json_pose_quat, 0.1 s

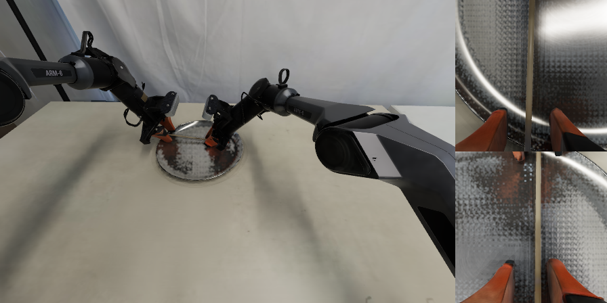R 499 49 15, 9 67 -74, 100 -8 5, 26. L 514 176 22, 17 -35 -92, -97 10 -22, 30. Camera 67 -8 392, 71 0 -71, 1 -100 1
{"right": {"position": [0.499, 0.049, 0.015], "rotation": [0.229, -0.678, -0.640, -0.280], "gripper": 0.026}, "left": {"position": [0.514, 0.176, 0.022], "rotation": [0.050, 0.641, -0.741, 0.194], "gripper": 0.030}}

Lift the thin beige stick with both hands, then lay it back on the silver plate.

{"right": {"position": [0.501, 0.048, 0.003], "rotation": [0.223, -0.680, -0.639, -0.281]}, "left": {"position": [0.514, 0.173, 0.012], "rotation": [0.046, 0.640, -0.742, 0.195]}}
